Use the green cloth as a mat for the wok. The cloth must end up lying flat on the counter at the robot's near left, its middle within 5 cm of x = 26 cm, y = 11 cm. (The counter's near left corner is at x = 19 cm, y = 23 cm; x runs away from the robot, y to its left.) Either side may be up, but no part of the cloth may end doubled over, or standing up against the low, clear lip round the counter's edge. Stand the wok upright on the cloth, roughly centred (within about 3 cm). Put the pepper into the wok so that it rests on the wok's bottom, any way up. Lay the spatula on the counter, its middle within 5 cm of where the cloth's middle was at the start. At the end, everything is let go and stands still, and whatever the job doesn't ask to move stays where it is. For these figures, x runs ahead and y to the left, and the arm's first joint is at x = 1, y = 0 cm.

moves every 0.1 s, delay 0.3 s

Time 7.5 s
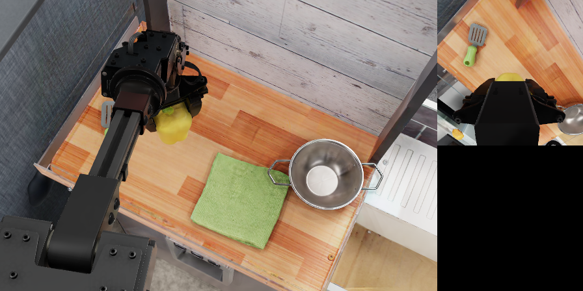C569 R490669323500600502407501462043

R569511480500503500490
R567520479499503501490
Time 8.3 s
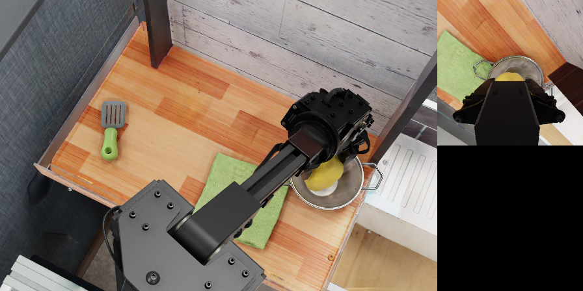C569 R531683311499600500406499465043

R502498500501500500506
hold
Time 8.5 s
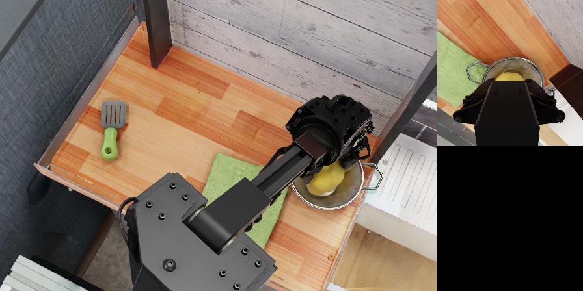C569 R532684311500600501406501465044

R502501499
R502502500
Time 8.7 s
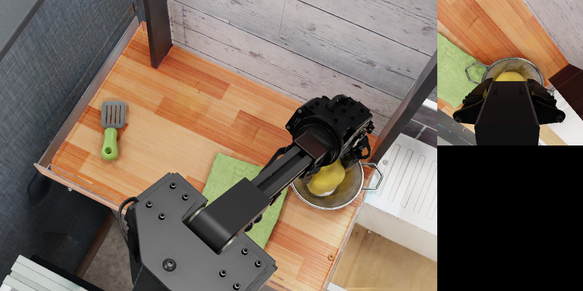C569 R532684311500600501406501465049

hold
hold
hold
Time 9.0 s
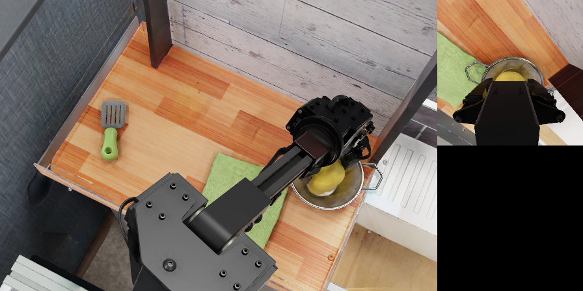C569 R532683311501600501406501465049

hold
hold
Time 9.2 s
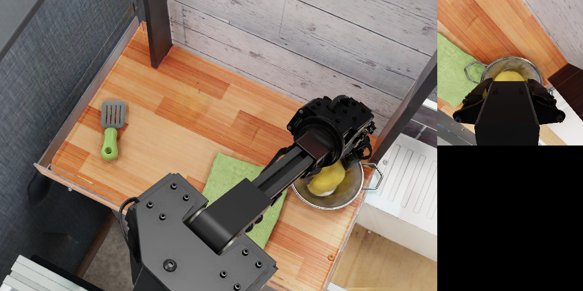C569 R532683311500600501406501465049

R500493500
R499486501
R498475501499502500500
R497466501500505499500
R478461497501515499500
R458461491500522500500
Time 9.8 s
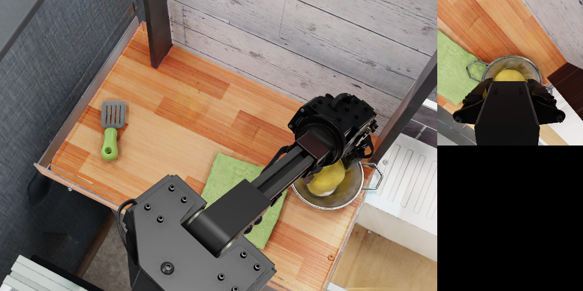C569 R532679311499600500406499465049

R444478486500525500500
R435498487499523500500
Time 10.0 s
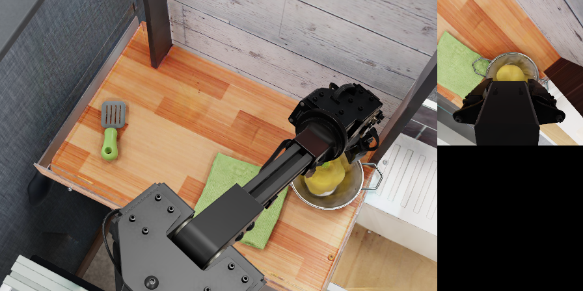C569 R531671310501600502403501478049

R450530488499522500500
R469552491499522500500
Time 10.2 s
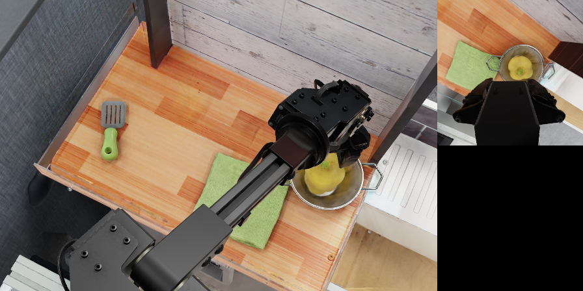C569 R521665307500600502400500499049

R484550492498517501500
R491540494497511501500
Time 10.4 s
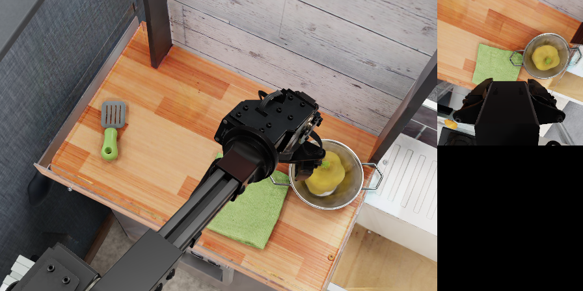C569 R511669305501600504401500516049

R497520498498506500500
R496508498
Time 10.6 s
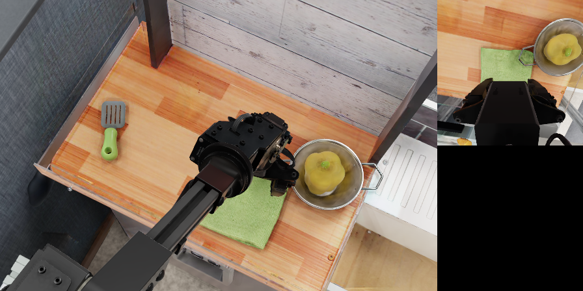C569 R507680304500600503405500530049

R496502499
R498501500
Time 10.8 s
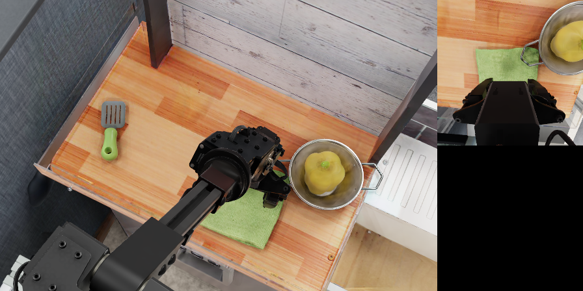C569 R507684303500600502407499536049

R498502499
R497502499
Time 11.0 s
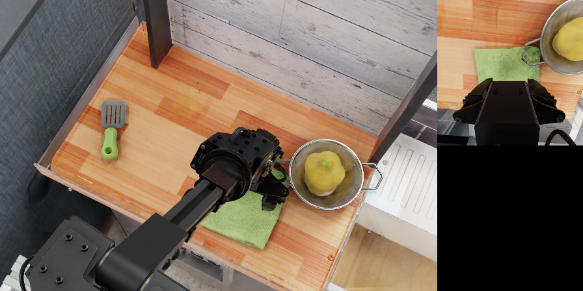C569 R507684303500600502407499536049

R498501500
hold
hold
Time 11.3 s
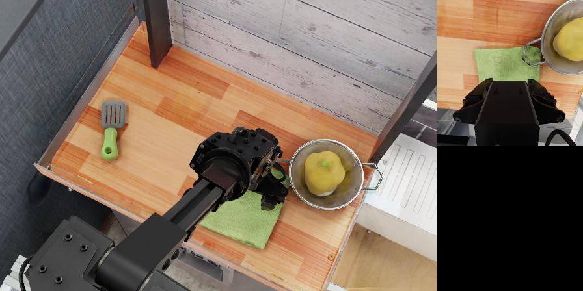C569 R507684303500600502407499536049

hold
R500507500498499501500
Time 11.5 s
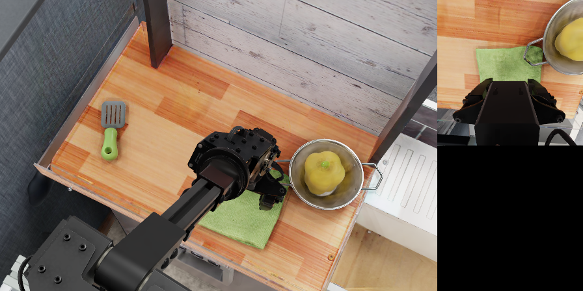C569 R506684304500600502407499536049

R500514501496500502500
R499516500
R498515498
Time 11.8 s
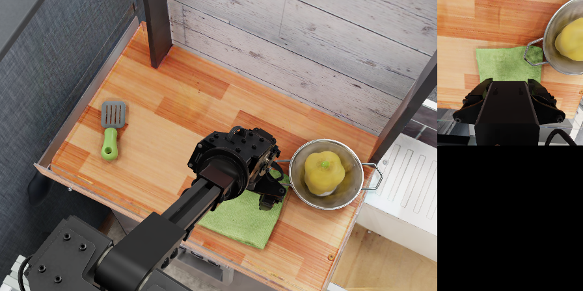C569 R506685303499600501407499536049

R498510498
R498508497
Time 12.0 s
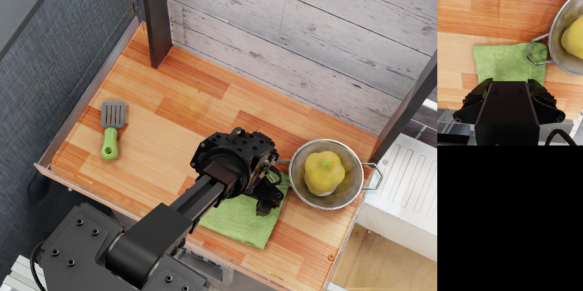C569 R506689302497600497407499536049

R488505504
R478503510
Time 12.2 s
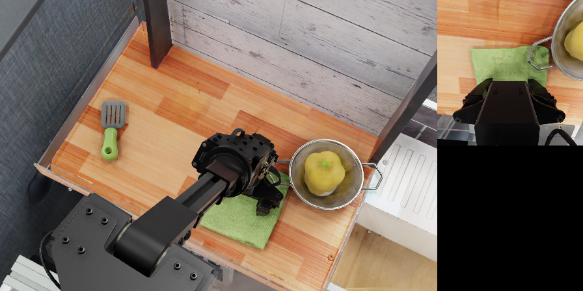C569 R506691303498600498407499536049

R467503517
R461503520
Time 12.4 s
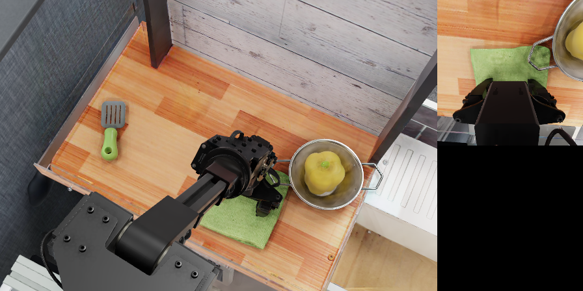C569 R506691304499600499407500538049

R459503521499497500500
R460503522499497500500
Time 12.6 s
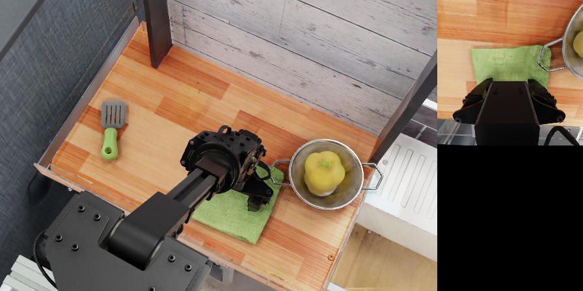C569 R500691307500600500408500538050

R464503519499497501500
R469503516499497501500
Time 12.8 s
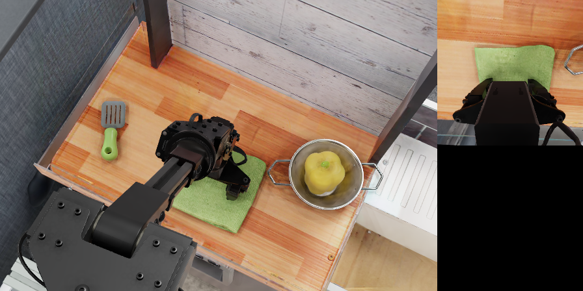C569 R493691311500600500408500538050

R482492508
R492481502
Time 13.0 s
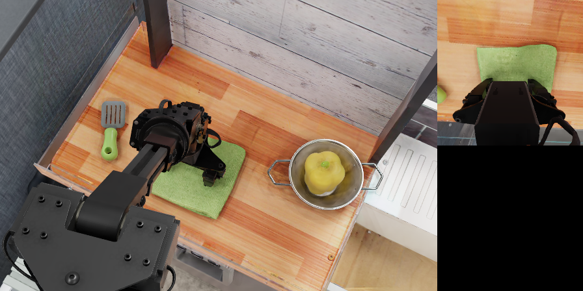C569 R486691315500600501407500536050

R497485501
R499491503
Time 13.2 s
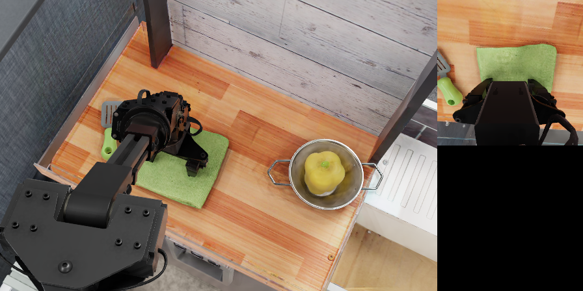C569 R482691317500600498406500534050

R500496502
R499498502
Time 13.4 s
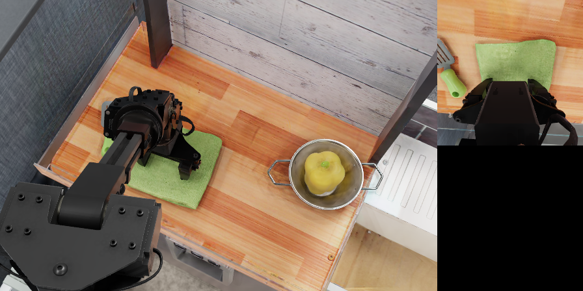C569 R481688315499600496406501534050

R499498502
R500497502
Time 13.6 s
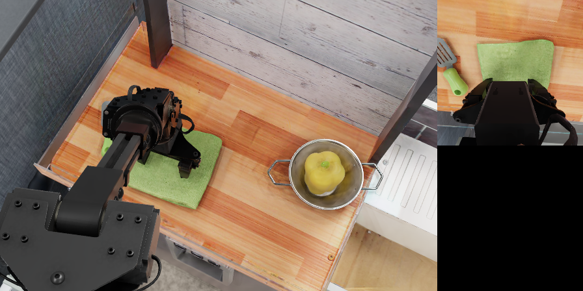C569 R481688316499600496406501534050

R500498501
R499498502
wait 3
